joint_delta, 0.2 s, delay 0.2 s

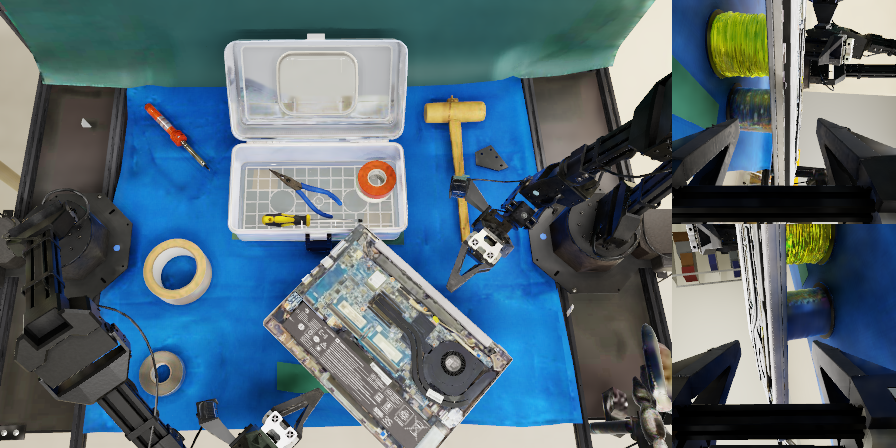R joints -20 3 76 -69 -70 103, -95 -200 101, -68 68 -27, 18 -21 -96, 52. L joints -55 49 -12 -102 -93 -38, -271 32 94, 70 -70 -13, 9 -10 99, 53. Camera -299 6 1001, 33 -1 -94, -2 -100 1

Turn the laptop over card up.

R616554463623513475499 L541501512525534494498
